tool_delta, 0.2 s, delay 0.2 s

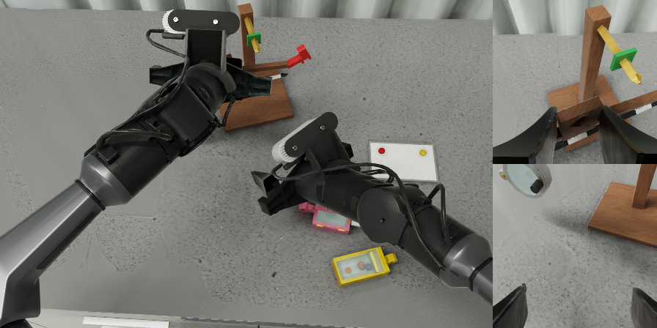R 26 600 313, -55 60 58, 78 12 62, 72. L -58 506 418, 11 62 77, 99 0 -14, 29. Camera 715, -4 88 47, 100 4 0

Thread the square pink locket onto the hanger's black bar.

R426537480513445453501 L500500500500500500471
